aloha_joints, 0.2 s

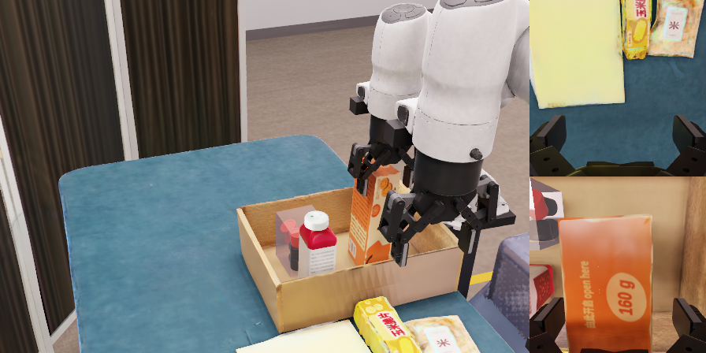R joints 13 -48 27 -172 24 125 59, 226 -92 199, -1 0 -100, -100 -6 1, 85. L joints -1 -41 1 -153 0 112 44, 330 249 320, 0 -1 -100, -100 -1 0, 85. Camera 704 811 810, -23 -83 -51, -96 26 0
[-0.012, -0.715, 0.013, -2.664, -0.003, 1.947, 0.771, 1.00, 0.221, -0.832, 0.470, -3.009, 0.422, 2.185, 1.023, 1.00]

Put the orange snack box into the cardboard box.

[-0.012, -0.715, 0.013, -2.664, -0.003, 1.947, 0.771, 1.00, 0.201, -0.913, 0.433, -2.935, 0.379, 2.039, 1.025, 1.00]
